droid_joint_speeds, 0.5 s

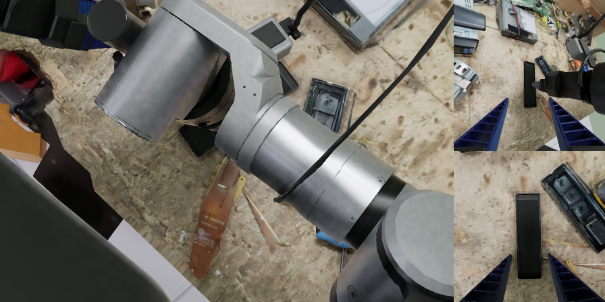R joints -77 -13 78 -86 -52 87 18, 333 48 65, 28 -8 -96, -27 -96 0, 55. L joints 17 44 8 -134 74 56 81, 310 182 171, 54 -60 -59, -24 -78 57, 61. Camera 168 -79 867, 14 11 -98, 62 -78 0

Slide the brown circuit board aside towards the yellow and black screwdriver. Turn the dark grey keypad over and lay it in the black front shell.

[0.00, 0.00, 0.00, 0.00, 0.00, 0.00, 0.00, 0.46, 0.00, 0.00, 0.00, 0.00, 0.00, 0.00, 0.00, 0.40]
